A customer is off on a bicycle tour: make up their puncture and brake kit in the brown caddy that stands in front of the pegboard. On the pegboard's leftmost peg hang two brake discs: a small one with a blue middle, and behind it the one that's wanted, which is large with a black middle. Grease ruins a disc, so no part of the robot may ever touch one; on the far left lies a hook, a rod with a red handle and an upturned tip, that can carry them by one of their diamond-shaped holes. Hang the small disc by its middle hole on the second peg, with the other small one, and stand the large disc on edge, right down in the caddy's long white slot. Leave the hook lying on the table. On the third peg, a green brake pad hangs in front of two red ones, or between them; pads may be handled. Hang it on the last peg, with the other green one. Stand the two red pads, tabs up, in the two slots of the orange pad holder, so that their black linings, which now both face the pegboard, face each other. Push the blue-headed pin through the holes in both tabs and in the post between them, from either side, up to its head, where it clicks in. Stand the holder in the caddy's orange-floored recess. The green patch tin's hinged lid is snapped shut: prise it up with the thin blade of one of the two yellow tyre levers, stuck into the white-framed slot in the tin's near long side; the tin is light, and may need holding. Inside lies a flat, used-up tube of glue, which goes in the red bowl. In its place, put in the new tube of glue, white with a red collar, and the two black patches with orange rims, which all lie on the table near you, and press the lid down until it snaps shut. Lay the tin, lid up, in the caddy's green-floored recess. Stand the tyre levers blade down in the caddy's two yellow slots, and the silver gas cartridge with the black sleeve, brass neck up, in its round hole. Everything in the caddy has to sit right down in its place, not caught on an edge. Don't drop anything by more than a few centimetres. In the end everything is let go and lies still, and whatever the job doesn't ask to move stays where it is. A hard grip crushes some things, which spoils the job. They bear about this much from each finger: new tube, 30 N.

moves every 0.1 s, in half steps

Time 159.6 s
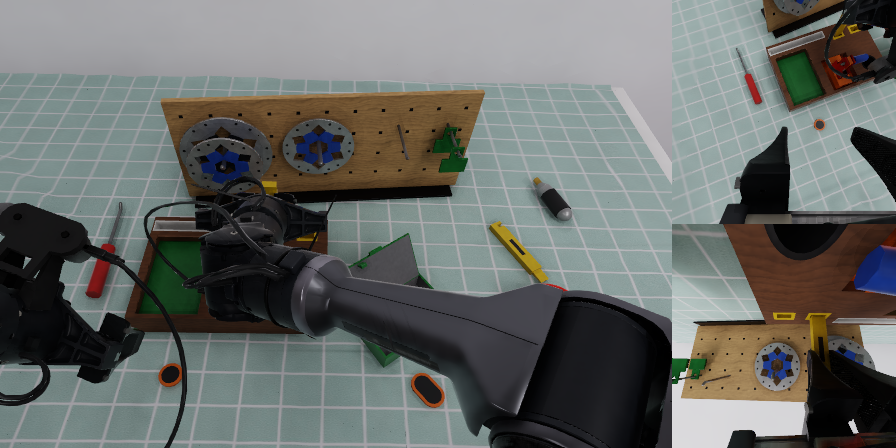C551 R486616348500563578400499501018 L447611302517589542593499463080

R506484500493502496490
R506492500489502491490
R507504502486500488490
R506508500483500488490
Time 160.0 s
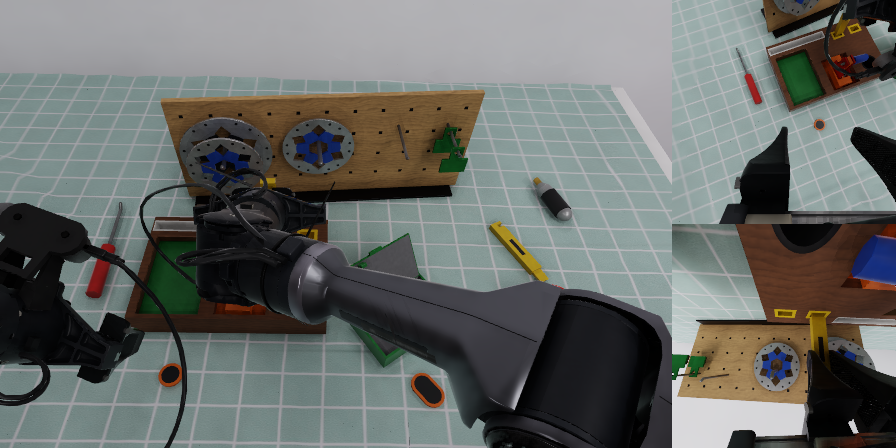C551 R486615348502567574400503500018 L447611302517589542593499463080

R506508500483500488490
R503504500488500492490
R501506499493498496490
R503510500
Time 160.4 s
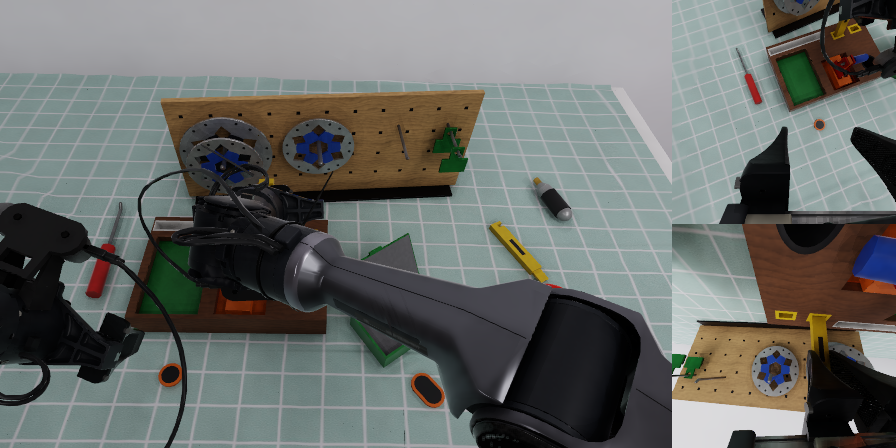C551 R486616349504570571400506499018 L447611302517589542593499463080

R506514500
R506516500
R506518500
R506510497
R503504494
R503504494
R502506496
R502506496
R502504496
R500504497
R502506496
R502504496
R500504497
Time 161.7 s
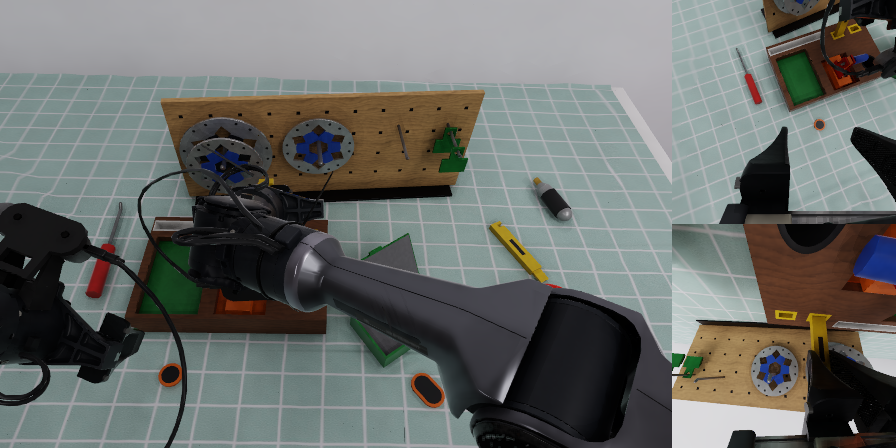C551 R486616349503570571400506498018 L447611302517589542593499463080

R500504497
R500504497
R501504499
R501504499
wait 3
R499506496
R496510493
R495510494
R494512497497500497490
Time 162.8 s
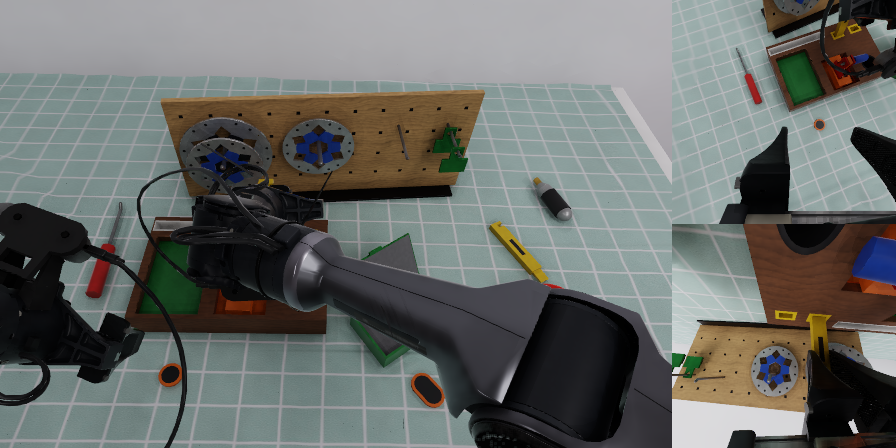C551 R486616349504571571400507499018 L447611302517589542593499463080

R494514500500500497490
R493518501501498499490
R493518501
R493518501
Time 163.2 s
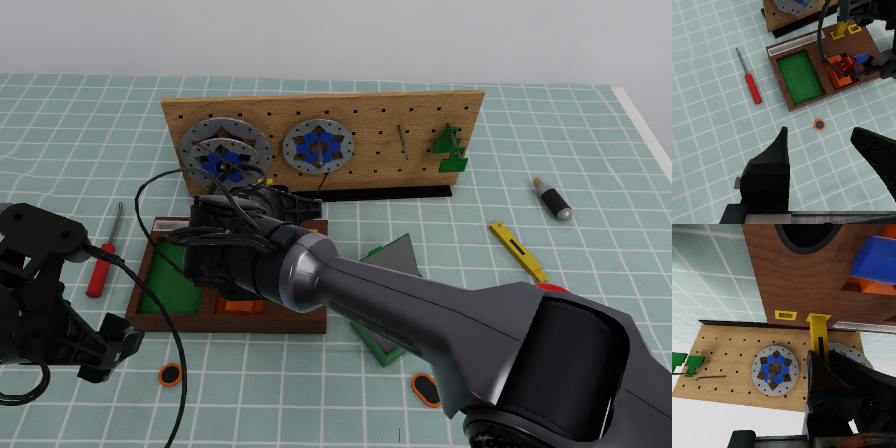C551 R485616349505570571400507500018 L447611302517589542593499463080

R497512503501498501490
R500506503
R499506501
hold
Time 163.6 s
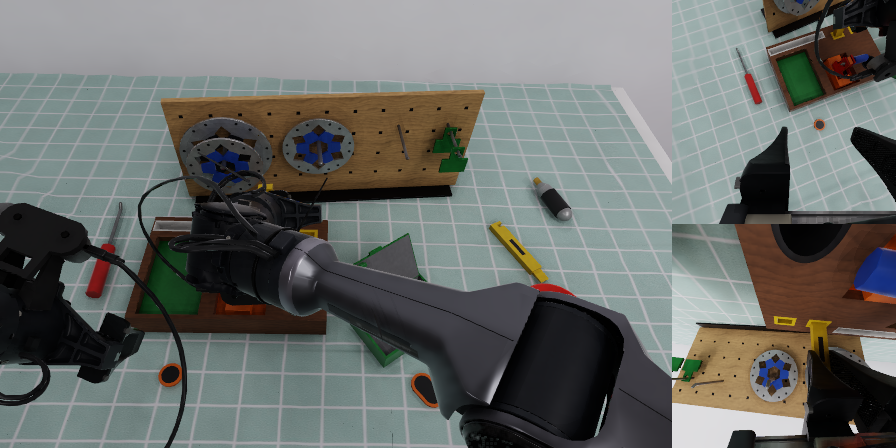C551 R485618349505571571400508499018 L447611302517589542593499463080

R496492501
R496492501
R496492501
R497492500
R500492500
R500494500
R500494500
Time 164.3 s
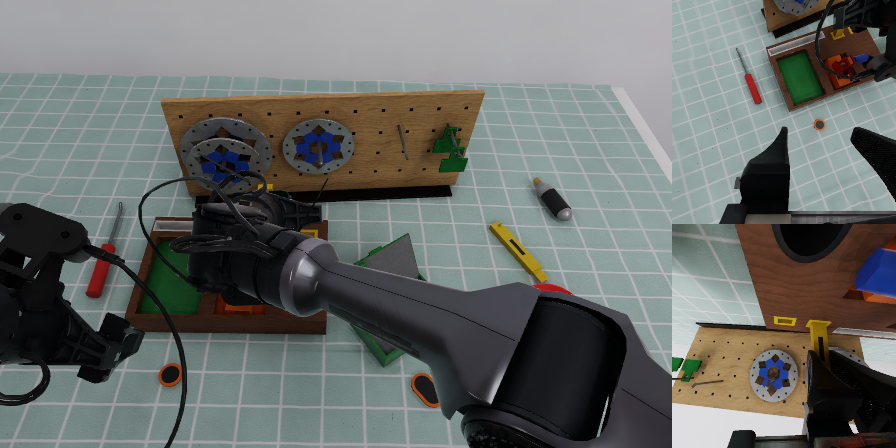C551 R485618349504570571400507499018 L447611302517589542593499463080

R500494500
R500494500
R499494501
R499494501
R499496501
R497496500
R499496501
R499496501
R499496501
R499496501
R499496501
R499496501
R497496500
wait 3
R496494498504500504490
R496492496508500506490
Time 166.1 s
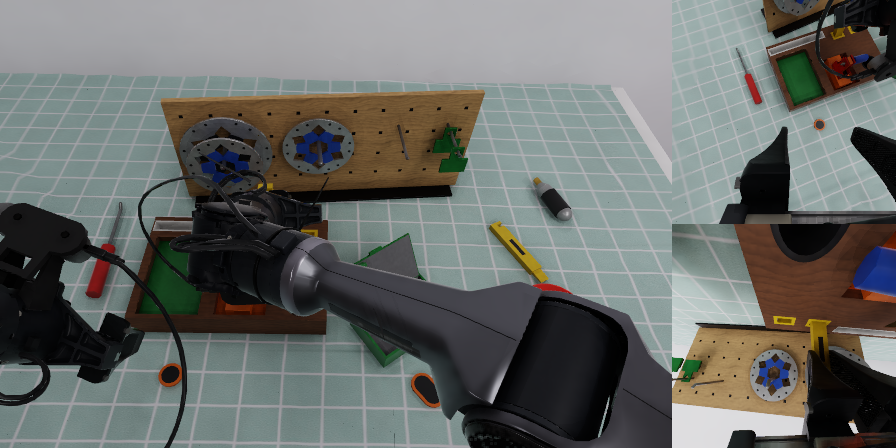C551 R485618349504570571400506499017 L447611302517589542593499463080

R499496493511500506490
R499500493513498505490
R500504494511498506490
R500506494511498506490
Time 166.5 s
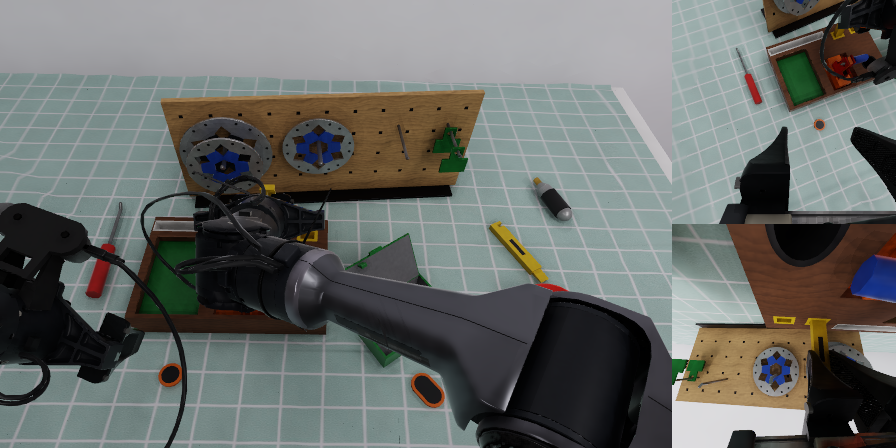C551 R486617348502566575400502500017 L447611302517589542593499463080

R500508494510498505490
R500510494510498505490
R500508494508498503490
R499508496507498502490
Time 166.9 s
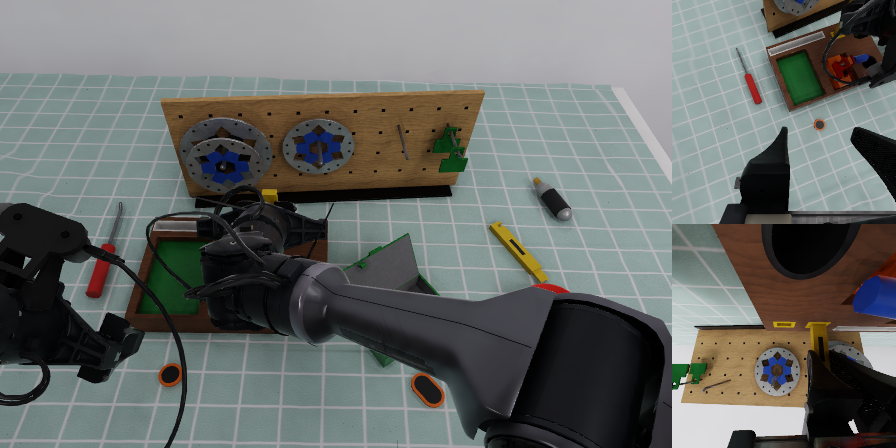C551 R486618347500562578400499501017 L447611302517589542593499463080

R501508499
R506510500501500499490
R504510502
R504508502
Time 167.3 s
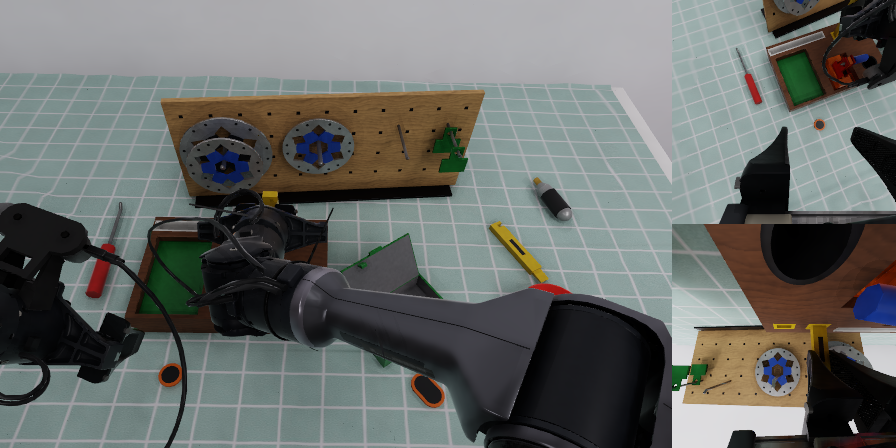C551 R486619347500562579400499501018 L447611302517589542593499463080

R503506500
R501508499
R501508499
R501508499
R501506499
R501504499
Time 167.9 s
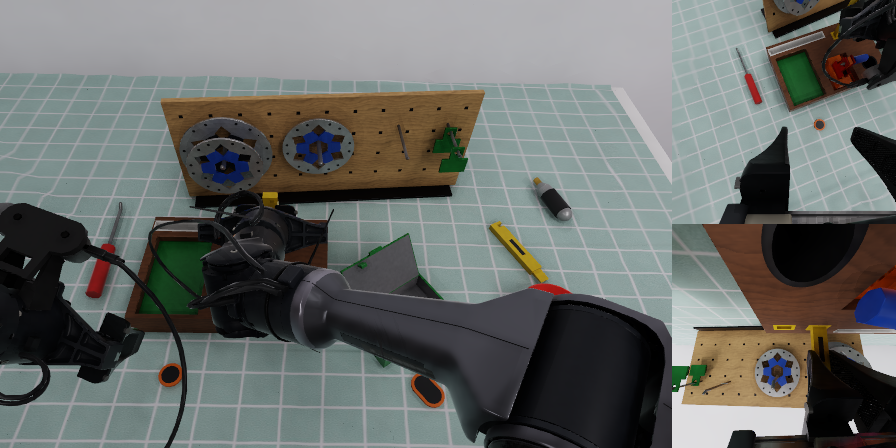C551 R486619347500561579400499500018 L447611302517589542593499463080

hold
hold
hold
R500502500499500499516
R500502500500500500516
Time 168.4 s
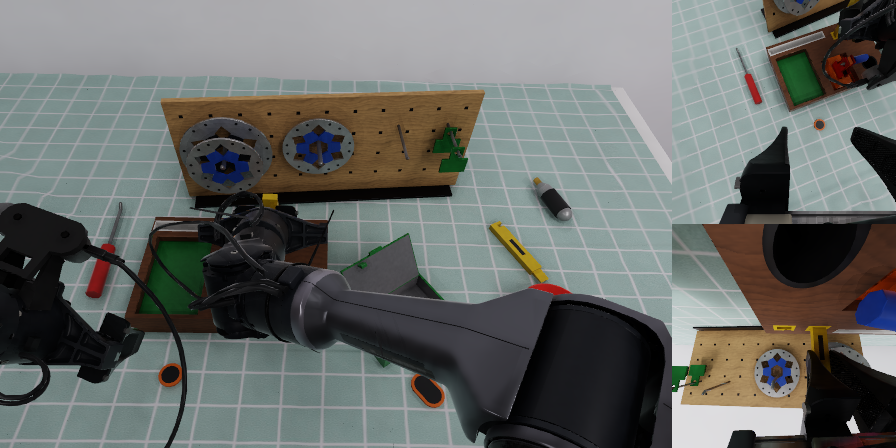C551 R486619347500561579400499500025 L447611302517589542593499463080

R500502500500500500513
hold
hold
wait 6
R503490486500502500500
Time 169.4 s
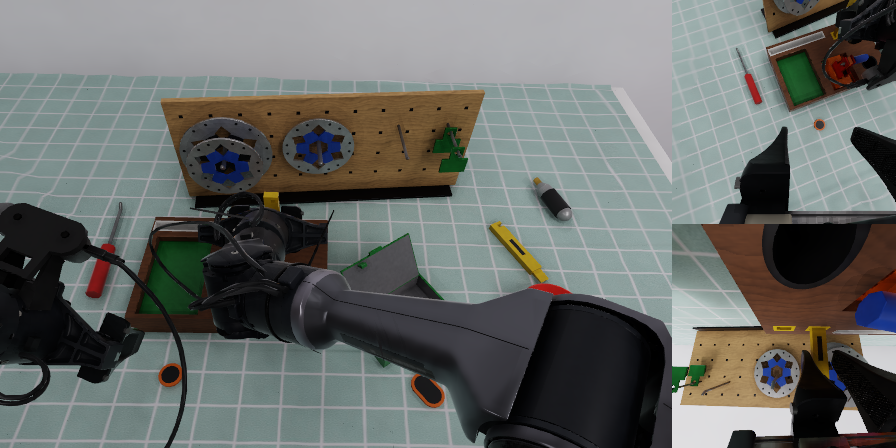C551 R486620347500561579400499500033 L447611302517589542593499463080

R507482472499504501500
R508478465496506504500
R508474465495510510500
R514484468491518519500
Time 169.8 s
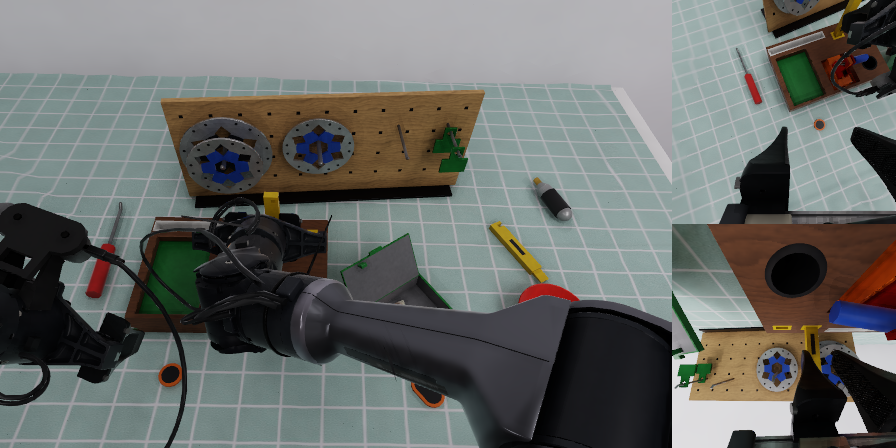C551 R486617341499563578400496501033 L447611302517589542593499463080

R520494468486524526500
R522498468482530533511
R525498468482532536511
R525496468480534538505
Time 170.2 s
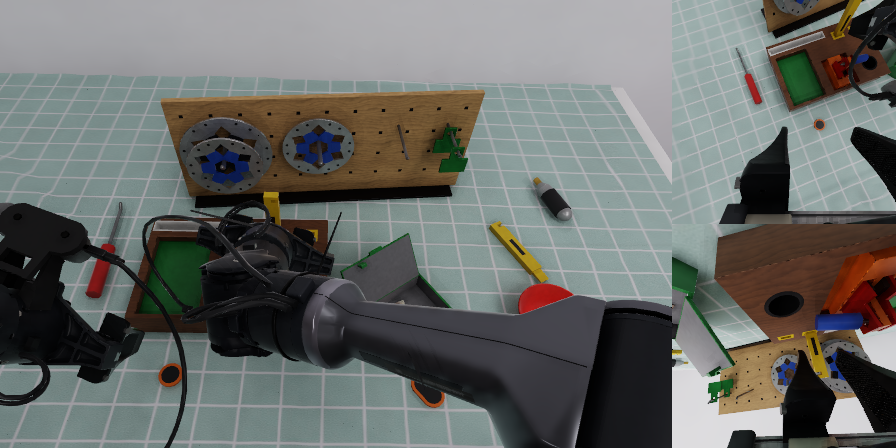C551 R488617336498569572403480517043 L447611302517589542593499463080

R524496470480534538500
R522496468480534538500
R522498471480534538500
R522498471479536536500
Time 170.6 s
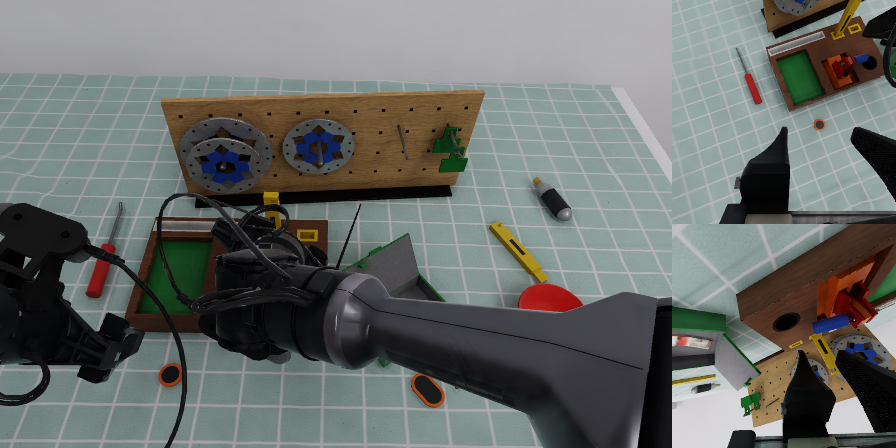C551 R491617331497575566414465537043 L447611302517589542593499463080

R521498472480536535500
R521498472480538535500
R522496474480538535500
R525496474480538535500
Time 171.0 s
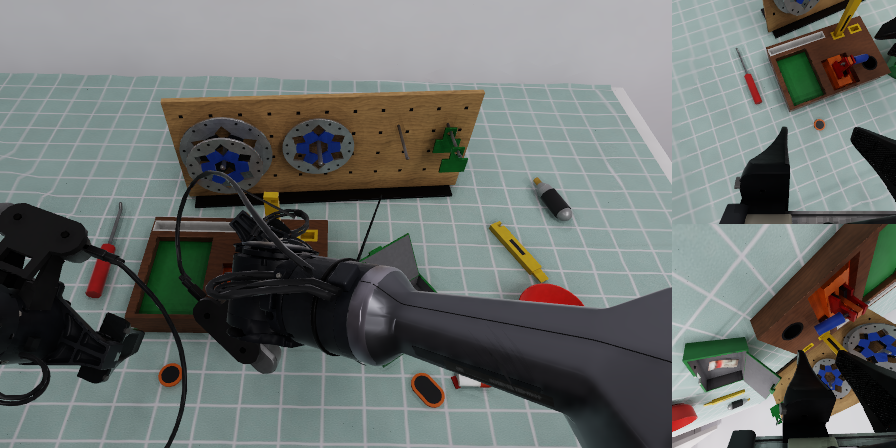C551 R494617326496581559430456556043 L447611302517589542593499463080

R525496474480538535500
R524498475480540535500 L503506500497510506463
R521498475479540533500 L506514500495518510463
R521498478480540532500 L508522500491528514477
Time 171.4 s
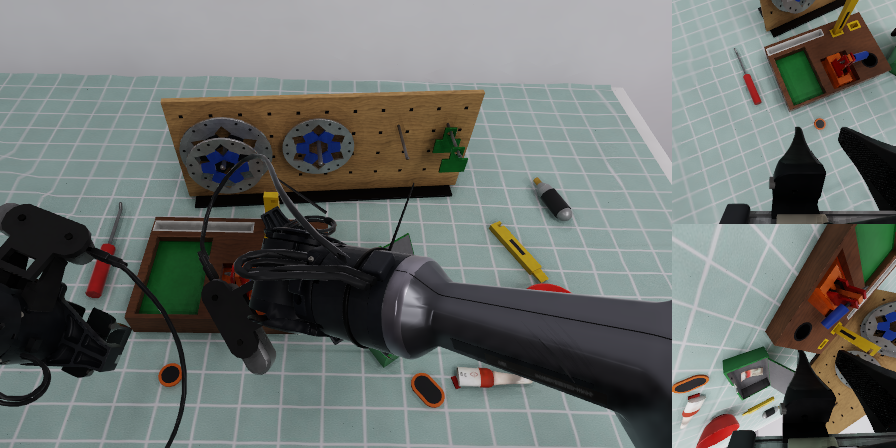C551 R498617321494586551452452574043 L447612302517590541592501460046

R521496478480540532500 L514528501488536519495
R523496481482542530500 L516530499487542521500
R523496481482542530500 L516530499487544521500
R525496485482542530500 L514530501487544521500
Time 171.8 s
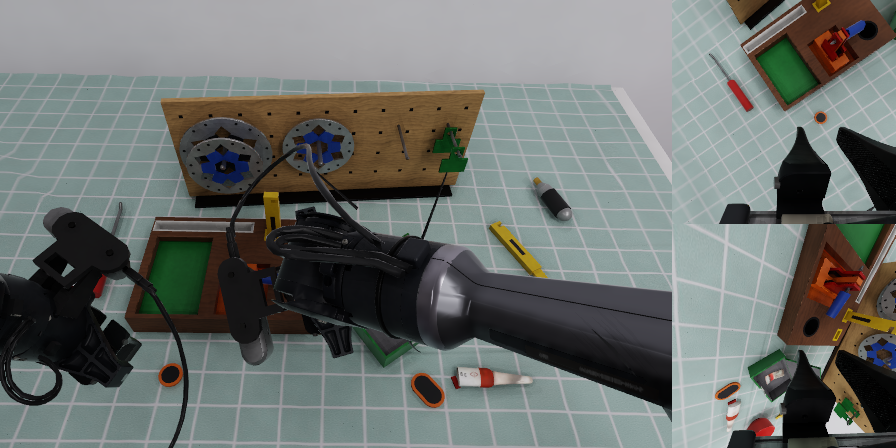C551 R502617318492589545477454586043 L449617302516594531581506441044

R526496487482544530500 L516530499485544519500
R524496491482544528500 L514530498485544519500
R523496492482544528500 L514530498485546519500
R524494497483544526500 L514530498487546518500
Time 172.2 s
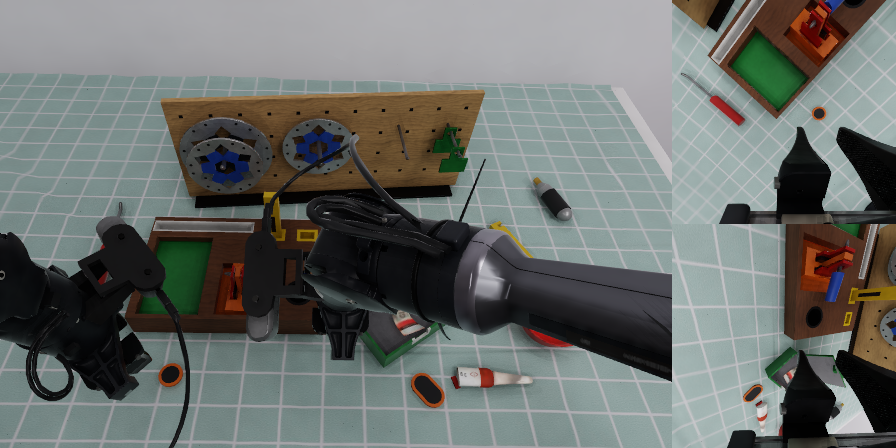C551 R506617316490592539504461592043 L452621301513597520564507424044

R526494498483546526500 L513530499487546518500
R525496501483546526500 L513530499487546518500
R525498501485546525500 L513530499487546518500
R524498502485546525500 L514530498487546518500
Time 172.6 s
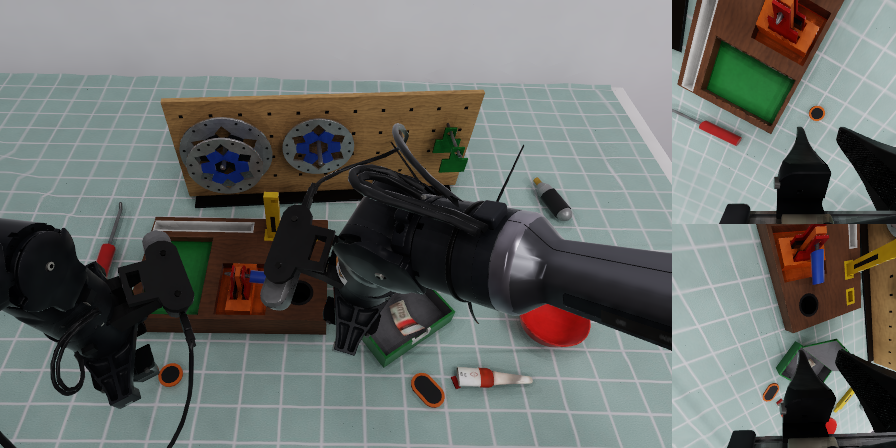C551 R510617316489593534532471590043 L454626301508599511543507410044

R523498501485546525500 L513530496485546516500
R521500502485546525500 L513530496485546516500
R521502502484546523500 L513530496487546515500
R521504502484546523500 L511526498488542514500
